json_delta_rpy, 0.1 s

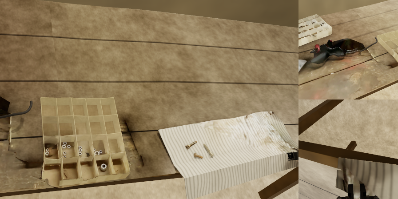R 494 -725 39, 34 -50 -80, 22 87 -45, 9. L 365 438 226, 77 -29 -57, -36 -93 -1, 70. Camera 153 200 849, 54 -39 -75, -23 -92 32

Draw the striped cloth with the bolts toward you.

{"right": {"position": {"x": 0.8, "y": 4.2, "z": -0.2}, "rotation": {"roll": 0.2, "pitch": 1.0, "yaw": -1.4}, "grip": 0.00}}
